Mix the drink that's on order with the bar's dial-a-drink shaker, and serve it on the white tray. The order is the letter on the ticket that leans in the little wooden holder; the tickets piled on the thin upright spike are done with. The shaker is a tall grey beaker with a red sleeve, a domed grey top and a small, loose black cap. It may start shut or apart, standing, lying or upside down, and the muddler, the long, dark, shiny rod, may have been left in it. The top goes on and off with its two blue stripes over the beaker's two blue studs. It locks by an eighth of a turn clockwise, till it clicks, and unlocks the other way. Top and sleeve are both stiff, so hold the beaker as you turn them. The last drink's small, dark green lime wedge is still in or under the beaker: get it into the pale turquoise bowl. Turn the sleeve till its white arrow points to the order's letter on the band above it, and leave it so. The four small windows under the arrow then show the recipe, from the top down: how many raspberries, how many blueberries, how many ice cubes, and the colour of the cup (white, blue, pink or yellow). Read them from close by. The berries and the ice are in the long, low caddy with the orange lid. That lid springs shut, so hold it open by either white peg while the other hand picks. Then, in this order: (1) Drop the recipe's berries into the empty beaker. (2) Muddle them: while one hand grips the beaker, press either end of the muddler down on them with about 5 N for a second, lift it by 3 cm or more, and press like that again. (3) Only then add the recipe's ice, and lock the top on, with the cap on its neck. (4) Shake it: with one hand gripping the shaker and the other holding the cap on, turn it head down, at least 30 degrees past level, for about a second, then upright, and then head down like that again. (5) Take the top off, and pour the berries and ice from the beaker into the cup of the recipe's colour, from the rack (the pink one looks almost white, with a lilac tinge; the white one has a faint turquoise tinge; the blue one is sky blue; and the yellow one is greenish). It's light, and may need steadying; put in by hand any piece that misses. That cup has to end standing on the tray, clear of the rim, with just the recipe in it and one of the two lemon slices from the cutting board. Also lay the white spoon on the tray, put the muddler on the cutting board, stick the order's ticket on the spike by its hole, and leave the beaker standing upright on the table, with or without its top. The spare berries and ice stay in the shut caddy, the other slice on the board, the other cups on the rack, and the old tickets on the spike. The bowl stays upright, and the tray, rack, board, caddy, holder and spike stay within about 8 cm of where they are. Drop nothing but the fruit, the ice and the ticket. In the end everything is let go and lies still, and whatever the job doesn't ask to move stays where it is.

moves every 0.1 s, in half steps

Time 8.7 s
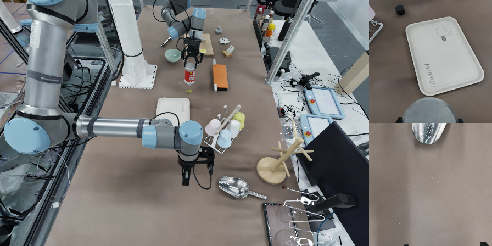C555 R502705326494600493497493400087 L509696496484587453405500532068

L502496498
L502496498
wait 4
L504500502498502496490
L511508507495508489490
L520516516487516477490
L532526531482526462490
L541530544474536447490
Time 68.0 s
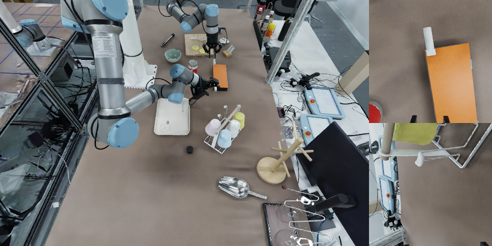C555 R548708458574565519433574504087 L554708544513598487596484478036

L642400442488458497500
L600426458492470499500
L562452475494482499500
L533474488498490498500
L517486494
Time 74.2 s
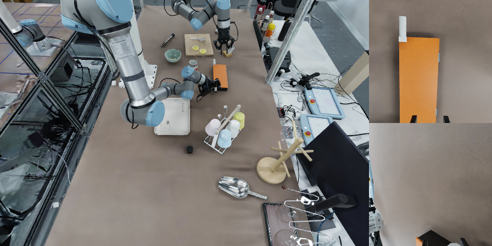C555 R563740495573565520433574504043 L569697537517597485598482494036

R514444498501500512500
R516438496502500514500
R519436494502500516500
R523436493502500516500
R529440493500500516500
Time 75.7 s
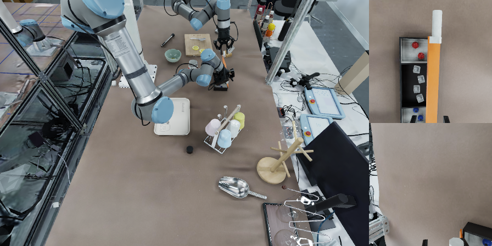C555 R578720493557579521418558505043 L569697537517597485598482494036

R540494496501500510500
R538496496501500510500
R534496496501500508500
R532498496499500508500
R530500497499500506500
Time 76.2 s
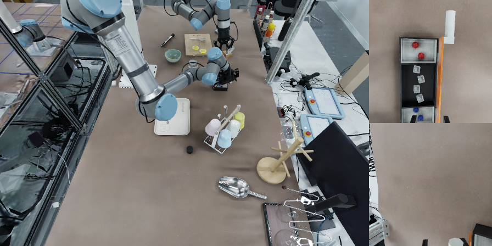C555 R584719493553582521416553505043 L569697537517597485598482494036

R528502497499500506500
R524502497
R522502498501502506500
R520502498
R518502500
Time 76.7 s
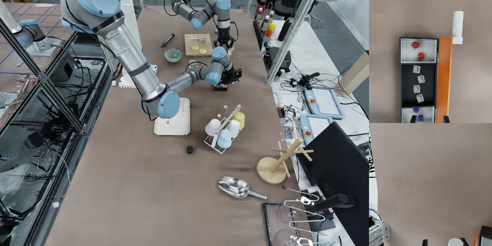C555 R587719492551584521414551505043 L569697537517597485598482494036

R516502500
R514502500500500504500
R512502501
R512502499
R510502499
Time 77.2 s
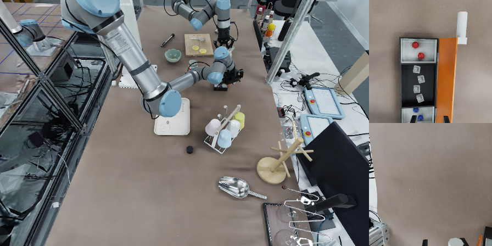C555 R589720492549584521413549505043 L569697537517597485598482494036

R510502499
R510502499500500502500
R510502499
R508502499
R508502499
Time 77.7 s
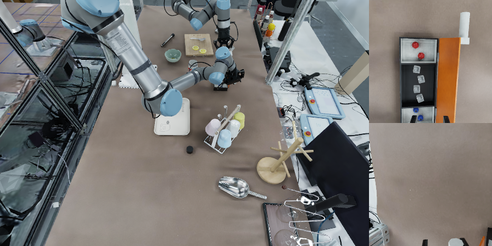C555 R590720492549585521413549505043 L569697537517597485598482494036

R508502499500500502500
R508502499
R508502499
R508502499500500504500
R508502499
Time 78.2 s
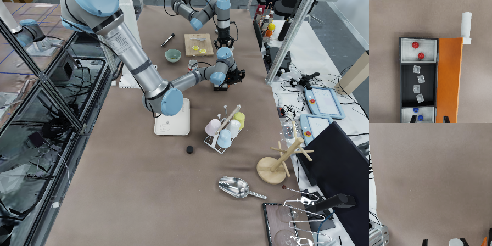C555 R591721492548585521412548505043 L569697537517597485598482494036

R508502499
R506502499
hold
hold
hold
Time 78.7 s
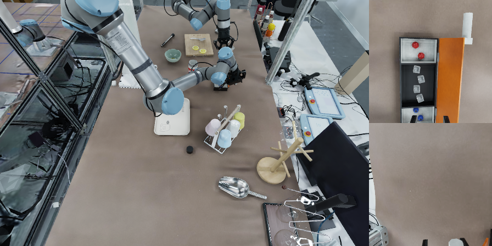C555 R592721492547586522412547505043 L569697537517597485598482494036

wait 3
L499546526
L492642591
L478730661
L479710651
L473698654
L478634609
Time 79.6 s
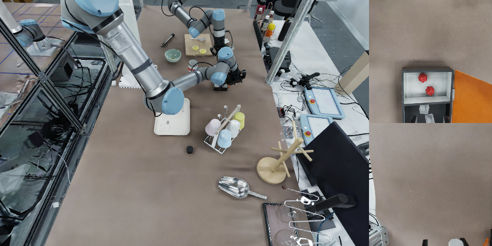C555 R592721492547586522412547505043 L566723555517597485598482494036

L486584572
L491546541
L496524521
L499510508
hold
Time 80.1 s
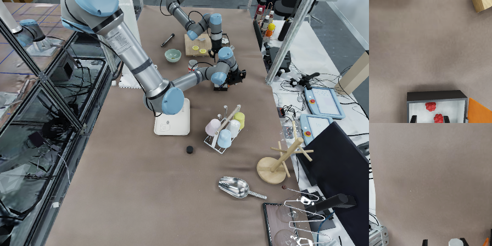C555 R592721492547586522412547505043 L565732563517597485598482494036

L502496498
L502494496
L502494496
L502494496
L502494496
L502494496
L501494494
L501494494
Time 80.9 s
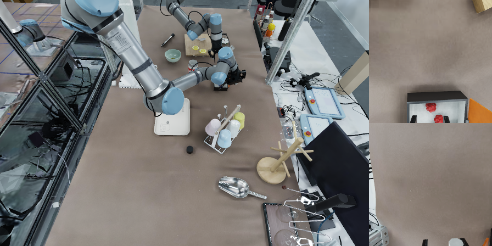C555 R592721492547586522412547505043 L565732563517598485598482494036

L502496496
hold
hold
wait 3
L508530497
L517584488
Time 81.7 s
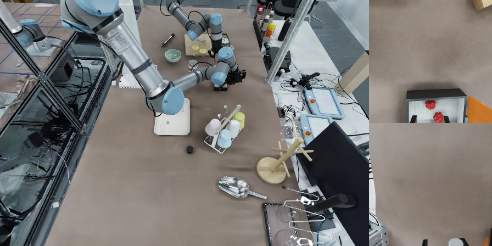C555 R592721492547586522412547505043 L565732562517597485598482494036

L520612484
L514600482
L506574485
L501544492
L497524494
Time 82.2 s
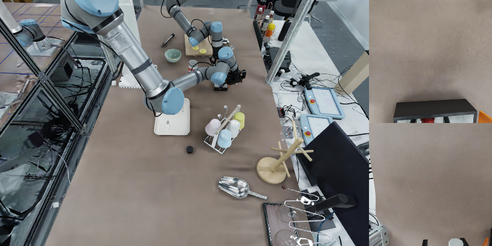C555 R592721492547586522412547505043 L568744560517597485598482494036

L496512496
L496506496
L496504496
L496504496
L496504496
L496504496
L498502498
